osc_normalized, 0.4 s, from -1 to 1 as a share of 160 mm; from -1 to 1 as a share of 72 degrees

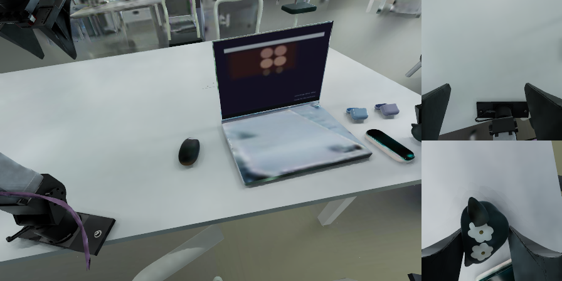R 380 -461 32, -9 -42 -90, -100 5 8, 49. L 273 443 299, 44 1 -90, -1 -100 -1, 87. Camera -79 6 420, 67 20 -71, 20 -98 -9

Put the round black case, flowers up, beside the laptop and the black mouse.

[-0.087, 0.224, 0.282, 0.010, -0.007, 0.110, 0.87, 0.000, 0.000, 0.000, 0.000, 0.000, 0.000, -1.00]
